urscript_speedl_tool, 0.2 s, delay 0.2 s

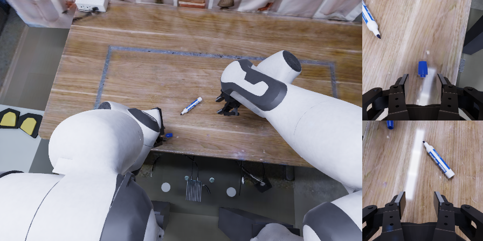R 151 817 314, -42 91 -3, -6 0 100, 40. L -75 880 220, 42 91 6, 15 -1 -99, 40. Camera 934, 0 95 30, 100 0 0

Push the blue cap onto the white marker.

speedl(in_tool([0.001, -0.001, -0.001, 0.00, 0.00, 0.00]), a=5) # right
rq_move(136) # right
speedl(in_tool([0.000, 0.000, 0.000, 0.00, 0.00, 0.00]), a=5) # left
rq_move(136) # left
